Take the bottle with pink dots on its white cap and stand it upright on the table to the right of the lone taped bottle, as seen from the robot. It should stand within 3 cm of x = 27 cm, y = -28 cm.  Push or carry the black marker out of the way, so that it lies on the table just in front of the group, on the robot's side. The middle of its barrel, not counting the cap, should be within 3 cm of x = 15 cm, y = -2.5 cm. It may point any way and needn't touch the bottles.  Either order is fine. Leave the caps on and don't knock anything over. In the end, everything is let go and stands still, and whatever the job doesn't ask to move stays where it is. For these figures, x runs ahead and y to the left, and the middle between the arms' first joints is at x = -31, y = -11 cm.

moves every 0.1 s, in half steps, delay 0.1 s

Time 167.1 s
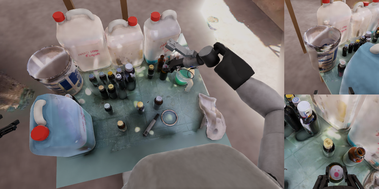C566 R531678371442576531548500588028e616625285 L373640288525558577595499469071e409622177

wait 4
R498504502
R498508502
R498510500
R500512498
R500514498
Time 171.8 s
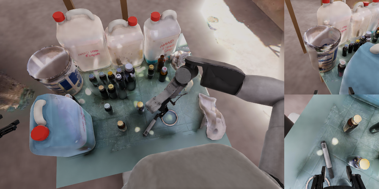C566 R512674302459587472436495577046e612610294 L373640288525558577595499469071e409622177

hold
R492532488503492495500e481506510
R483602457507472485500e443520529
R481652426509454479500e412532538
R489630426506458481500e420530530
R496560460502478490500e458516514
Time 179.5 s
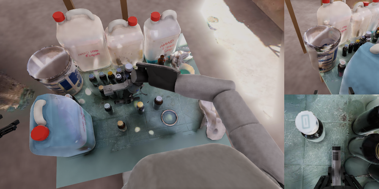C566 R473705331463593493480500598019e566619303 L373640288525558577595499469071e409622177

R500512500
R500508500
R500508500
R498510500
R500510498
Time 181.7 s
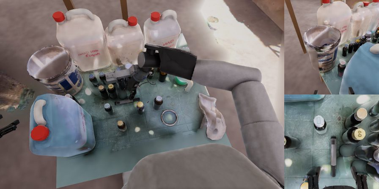C566 R481679332463593493480499598069e578605306 L373640288525558577595499469071e409622177

hold
hold
hold
hold
hold
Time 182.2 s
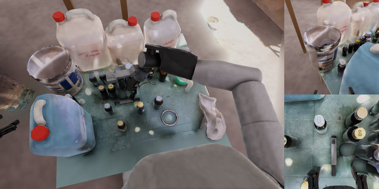C566 R481678332464593493480500598069e578605306 L373640288525558577595499469071e409622177

hold
hold
hold
hold
hold
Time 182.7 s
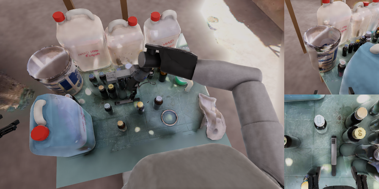C566 R482678332464593493480500598069e579605306 L373640288525558577595499469071e409622177

hold
hold
hold
hold
hold
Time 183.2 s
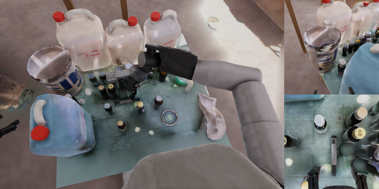C566 R482678332464593493480500598069e579605306 L373640288525558577595499469071e409622177

done
